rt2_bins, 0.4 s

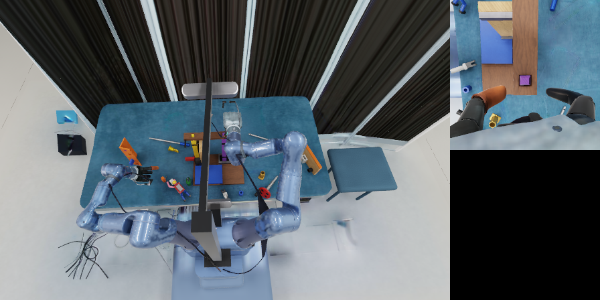R 456 -53 325, 3 28 -96, 100 0 3, 48, tips 1 96 119, -9 136 137, -13 79 74, -29 85 66, -47 88 59. L 372 317 113, 40 -89 -19, 31 33 -89, 39, tips -1 98 118, 14 134 135, 23 76 91, 36 82 76, 55 87 71. Camera -157 -29 1265, 47 -2 -88, -5 -100 -1

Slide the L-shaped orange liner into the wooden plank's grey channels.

0 126 85 118 140 127 138 115 128 128 128 128 128 128 128 128 128 128 128 128 128 128 128 127 151 123 147 103 145 166 128 128 128 128 128 128 128 128 128 128 128 128 128 128 128
